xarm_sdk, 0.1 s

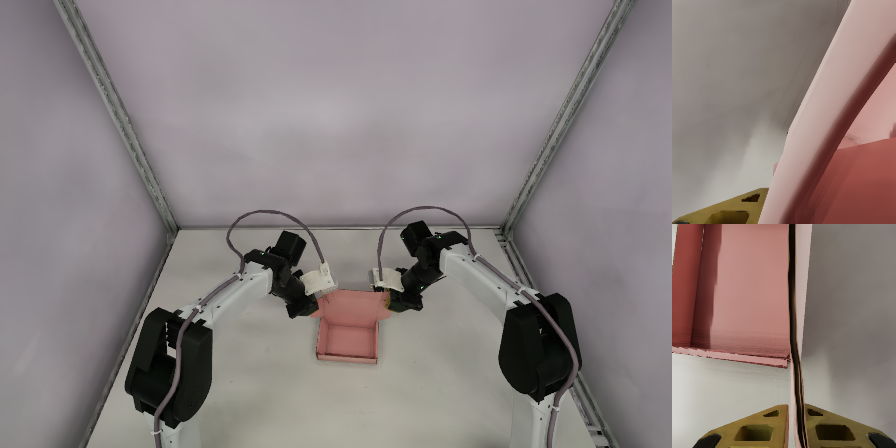R 376 -101 121, -2 46 -89, 100 1 -1, 1. L 381 91 112, 17 -41 -90, -94 -34 -2, 7. Camera -73 42 861, 70 -2 -71, -1 -100 1
right.set_servo_cartesian([375.7, -101.2, 120.6, -179.1, -27.4, 90.0])
right.set_gripper_position(14)
left.set_servo_cartesian([381.2, 91.1, 111.8, -178.6, -26.0, -70.4])
left.set_gripper_position(63)

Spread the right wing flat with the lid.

right.set_gripper_position(0)
left.set_servo_cartesian([374.7, 85.1, 120.5, -180.9, -27.5, -83.4])
left.set_gripper_position(55)
